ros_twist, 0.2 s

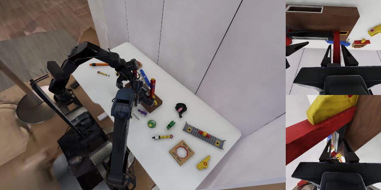R 425 -24 70, 69 29 -66, -69 1 -72, 35. L 423 83 105, 48 -4 -88, 0 100 -5, 33. Camera 30 -471 900, 37 43 -82, 76 -65 0

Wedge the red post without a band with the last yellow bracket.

right_twist: {linear: {x: -0.044, y: -0.015, z: 0.054}, angular: {x: 0.00, y: 0.00, z: 0.01}}
right_gripper: {position: 0.036}
left_twist: {linear: {x: -0.028, y: 0.002, z: 0.056}, angular: {x: 0.01, y: 0.00, z: -0.01}}
left_gripper: {position: 0.034}
